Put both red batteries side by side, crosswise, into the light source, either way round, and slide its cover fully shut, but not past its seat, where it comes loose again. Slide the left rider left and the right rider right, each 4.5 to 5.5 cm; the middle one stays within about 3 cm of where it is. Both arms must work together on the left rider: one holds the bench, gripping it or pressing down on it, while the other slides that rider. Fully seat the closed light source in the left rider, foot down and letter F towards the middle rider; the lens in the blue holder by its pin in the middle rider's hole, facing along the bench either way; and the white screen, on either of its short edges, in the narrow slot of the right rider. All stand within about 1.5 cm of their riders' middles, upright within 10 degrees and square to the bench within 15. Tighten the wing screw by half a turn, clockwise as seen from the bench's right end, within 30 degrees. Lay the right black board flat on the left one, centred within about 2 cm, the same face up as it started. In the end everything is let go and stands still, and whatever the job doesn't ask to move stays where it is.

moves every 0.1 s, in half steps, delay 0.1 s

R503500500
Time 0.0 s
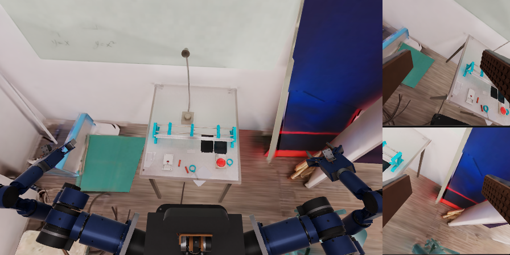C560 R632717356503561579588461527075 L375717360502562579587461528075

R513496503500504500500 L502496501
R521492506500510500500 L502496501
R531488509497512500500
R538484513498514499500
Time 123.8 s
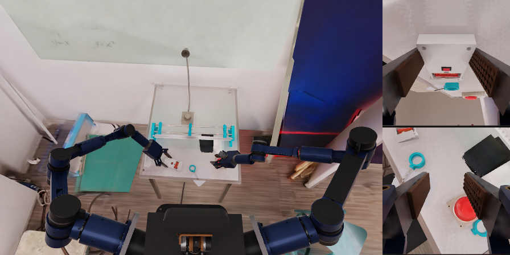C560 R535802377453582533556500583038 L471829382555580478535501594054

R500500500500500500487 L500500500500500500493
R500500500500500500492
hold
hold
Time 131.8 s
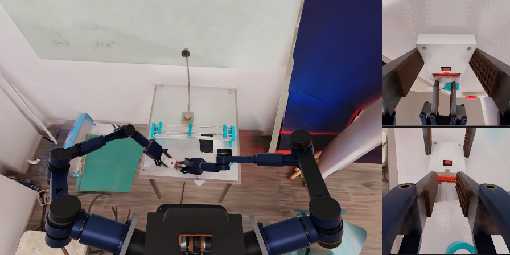C560 R484824377431566530535493594022 L471829382555580478535501594054

hold
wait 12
R500500503
hold
R502500504
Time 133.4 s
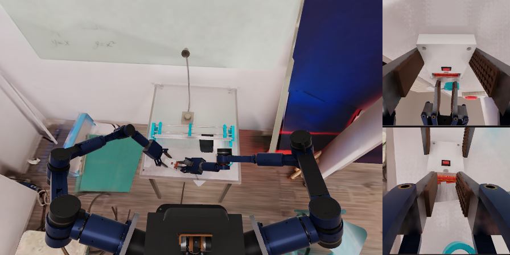C560 R484824378431566530535493594022 L471829382555580478535501594054

hold
hold
hold
hold
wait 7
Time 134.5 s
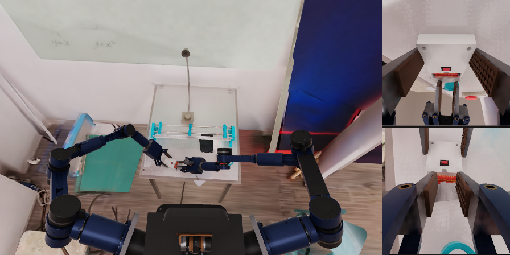C560 R485824378431566530535493594022 L471829383555580478535501594054

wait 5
R499500502
hold
R497500500
R496500502
R496500502
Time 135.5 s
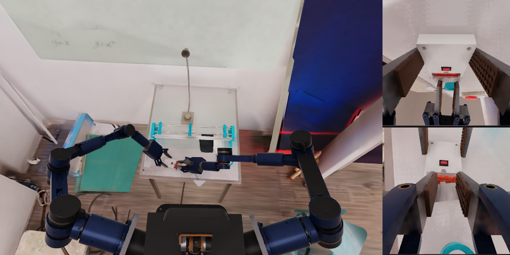C560 R485824379432566530535493593022 L471829383555580478535501594054

R496500502
R494500501
hold
hold
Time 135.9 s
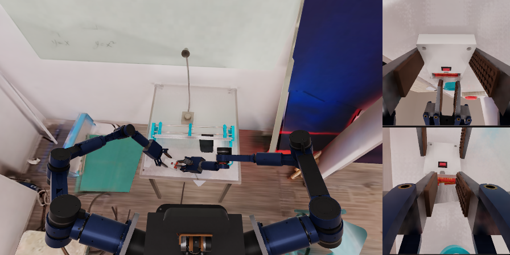C560 R484824379432566530535493593022 L471829383555580478535501594054

R497500500
R494500501
hold
hold
hold
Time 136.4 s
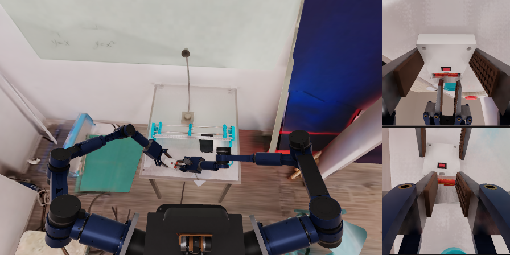C560 R484824380432566531535493593022 L471829383555580478535501594054

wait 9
R502492501
R500484500
R500490503
hold
hold
